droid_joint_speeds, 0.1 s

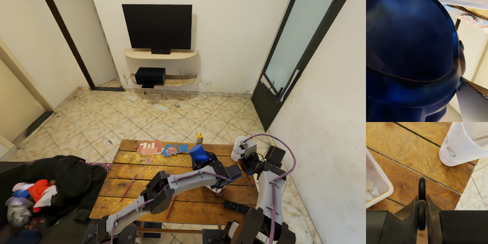R joints -33 71 50 -32 -38 -47, 295 -351 152, 73 26 -63, 42 -90 11, 8. L joints -68 147 135 -73 -56 76, 335 -141 140, 79 26 -56, -48 83 -29, 83. Camera -88 -64 832, 70 2 -71, 3 -100 0

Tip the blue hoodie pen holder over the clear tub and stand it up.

[0.00, 0.00, 0.00, 0.00, 0.00, 0.00, 1.00, 0.06, -0.48, -0.76, 0.57, 0.36, -0.24, 0.52]
